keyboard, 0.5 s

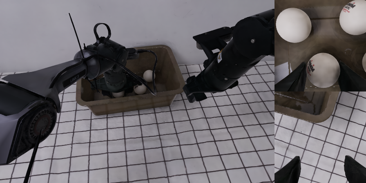R 137 390 363, -16 93 34, 90 0 43, 55. L -79 516 486, -4 94 35, 99 0 10, 40. Camera 544, -3 73 69, 100 4 0

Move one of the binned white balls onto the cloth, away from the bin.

L> a3 r83 s30 e6 j1 x6
